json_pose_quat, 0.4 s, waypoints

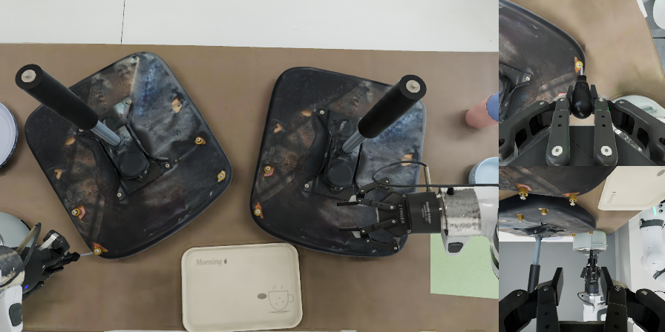R 450 -181 238, -7 91 -42, -100 -7 1, 45. L 357 377 218, -1 1 -100, -85 52 1, 26. Camera 450 15 874, 15 -1 -99, 1 -100 1
{"right": {"position": [0.450, -0.181, 0.238], "rotation": [0.366, -0.615, 0.575, 0.397], "gripper": 0.045}, "left": {"position": [0.357, 0.377, 0.218], "rotation": [0.002, 0.488, -0.873, -0.006], "gripper": 0.026}}

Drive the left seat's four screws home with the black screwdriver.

{"left": {"position": [0.359, 0.372, 0.226], "rotation": [0.008, 0.805, -0.593, -0.003], "gripper": 0.000}}
